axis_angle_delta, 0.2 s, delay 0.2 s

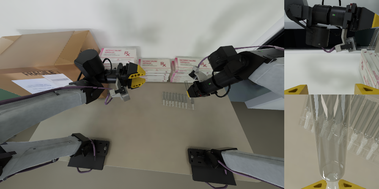R 278 -206 155, 7 33 -94, 30 -91 -29, 7. L 274 35 285, 3 -100 -1, -2 1 -100, 39. Camera 51 9 555, 47 7 -88, 8 -100 -4

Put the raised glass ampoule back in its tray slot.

right position: -0.5 -5.1 -8.2; rotation: -0.56 0.63 -0.54 35.0; gripper: 0.2
left position: 0.0 0.0 0.0; rotation: -0.04 0.99 -0.13 0.1; gripper: 4.0
